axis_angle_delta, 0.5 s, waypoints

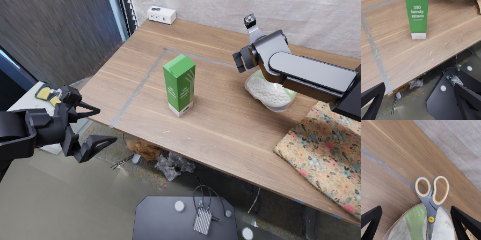R 689 -232 143, 71 -26 -65, 13 -86 49, 99. L 405 222 154, 46 -61 -65, -80 -60 0, 99. Base. Camera 215 26 510, 50 0 -87, 0 -100 0

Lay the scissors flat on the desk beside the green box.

right position: 3.6 -3.7 -2.2; rotation: -0.63 0.27 -0.73 11.4; gripper: 10.0
left position: 0.0 0.0 0.0; rotation: 0.67 -0.60 0.44 0.1
base: 0.0 0.0 0.0
